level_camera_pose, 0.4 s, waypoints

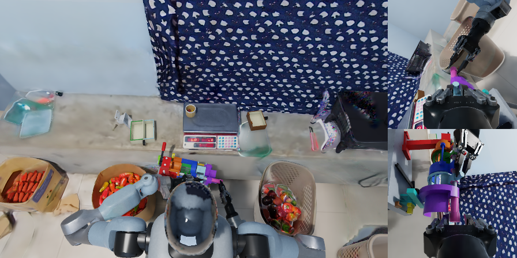R 147 1275 422, -31 -15 94, 15 -98 -11, 35. L 41 1246 422, 91 37 19, -24 83 -50, 18. Camera 1334, 0 85 52, 100 0 0
R537819356469485594515402489035 L510812356591537519476583450018

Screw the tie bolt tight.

R537820356472478593514403481035
